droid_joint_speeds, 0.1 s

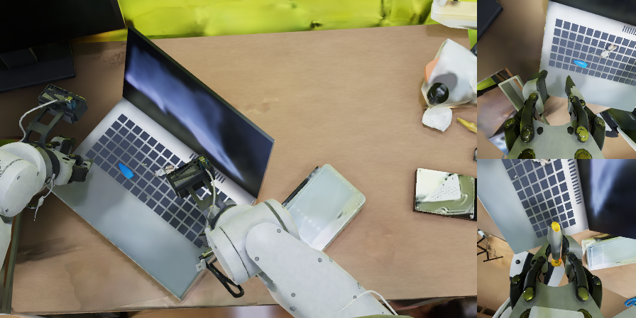R joints -65 -87 52 -91 -84 20 81, 417 -10 108, 36 14 -92, 34 -94 -1, 19. L joints 33 -63 -37 -56 39 -18 -52, 577 206 118, 35 -29 -89, -61 -80 2, 31. Camera 189 12 1085, 32 -7 -94, -22 -97 0

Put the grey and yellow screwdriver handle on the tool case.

[-0.24, 0.26, 0.06, -0.44, 0.02, 0.10, 0.10, 1.00, 0.08, -0.04, -0.06, -0.16, -0.02, 0.54, -0.13, 0.74]
